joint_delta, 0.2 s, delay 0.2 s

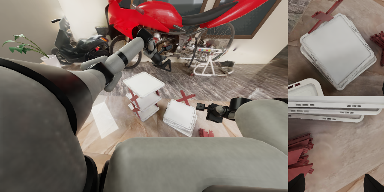R joints -5 108 -30 -140 26 39 -9, 374 -379 244, 34 -13 -93, 84 -41 37, 53. L joints -60 9 -34 -76 24 63 -57, 600 -90 468, 4 -70 -71, -90 -34 28, 89. Torso joints 35. Base. Camera 63 59 751, 70 0 -71, 0 -100 0

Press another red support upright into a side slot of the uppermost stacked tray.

R475441511534616625477501 B500500500
